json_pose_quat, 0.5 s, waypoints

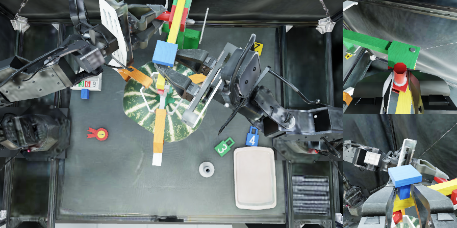R 128 12 476, 51 86 -3, 85 -51 -13, 17. L 240 24 416, 65 -70 -28, 34 -6 94, 17. Camera 0 -2 853, 9 0 -100, 1 -100 0
{"right": {"position": [0.128, 0.012, 0.476], "rotation": [0.381, -0.647, -0.313, -0.582], "gripper": 0.017}, "left": {"position": [0.240, 0.024, 0.416], "rotation": [0.577, 0.711, 0.370, 0.158], "gripper": 0.017}}

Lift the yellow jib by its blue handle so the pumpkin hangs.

{"right": {"position": [0.130, 0.012, 0.474], "rotation": [0.375, -0.653, -0.311, -0.579], "gripper": 0.047}, "left": {"position": [0.244, 0.028, 0.416], "rotation": [0.573, 0.711, 0.374, 0.163], "gripper": 0.040}}
